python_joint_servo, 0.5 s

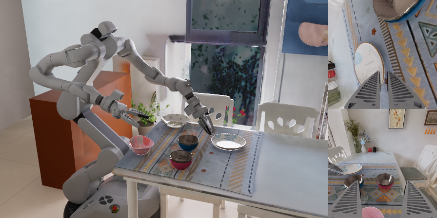R joints -127 3 8 -163 5 -17 6, 344 -256 223, 94 1 -35, 1 -100 0, 119. L joints 26 38 44 -105 48 23 -55, 639 97 58, 61 -23 -76, -71 26 -65, 19. Camera 965 -1676 856, -31 89 -34, 94 33 0
right.servo_j([-2.211, 0.048, 0.145, -2.851, 0.091, -0.294, 0.112])
right.gripper.move(0.119)
left.servo_j([0.450, 0.670, 0.765, -1.839, 0.841, 0.409, -0.965])
left.gripper.move(0.019)

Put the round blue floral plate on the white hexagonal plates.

left.servo_j([0.405, 0.597, 0.802, -1.680, 0.840, 0.359, -0.894])
left.gripper.move(0.000)
